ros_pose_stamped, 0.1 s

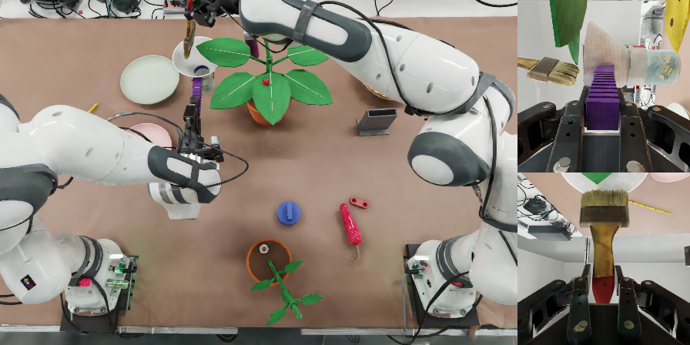R 580 196 442, 21 84 -50, -97 22 -4, 30. L 444 221 226, 100 -4 6, 6 -1 -100, 23. Camera -84 17 1053, 35 1 -94, 0 -100 -1
right_pose: {position: {x: 0.5798, y: 0.1958, z: 0.4423}, orientation: {x: -0.549, y: 0.670, z: 0.298, w: 0.400}}
right_gripper: {position: 0.0304}
left_pose: {position: {x: 0.4438, y: 0.2215, z: 0.2260}, orientation: {x: -0.477, y: 0.492, z: -0.528, w: 0.502}}
left_gripper: {position: 0.0232}

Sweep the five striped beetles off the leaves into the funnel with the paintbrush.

right_pose: {position: {x: 0.5832, y: 0.1939, z: 0.4512}, orientation: {x: -0.551, y: 0.678, z: 0.290, w: 0.391}}
right_gripper: {position: 0.0000}
left_pose: {position: {x: 0.4438, y: 0.2215, z: 0.2261}, orientation: {x: -0.477, y: 0.493, z: -0.528, w: 0.502}}
left_gripper: {position: 0.0002}
